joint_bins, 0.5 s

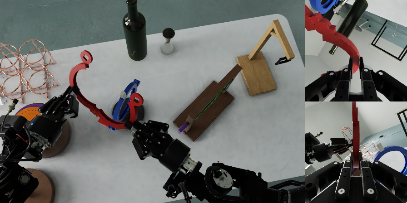R joints 28 -10 21 95 68 21 12, 385 64 249, 70 72 3, 61 -56 -56, 13. L joints -52 53 -11 -94 63 11 -2, 498 208 244, 82 -48 -31, 27 80 -54, 15. Camera 202 34 1011, 29 -4 -96, -14 -99 0

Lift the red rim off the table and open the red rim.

115 150 124 94 109 168 110 0 132 131 121 117 104 135 143 0
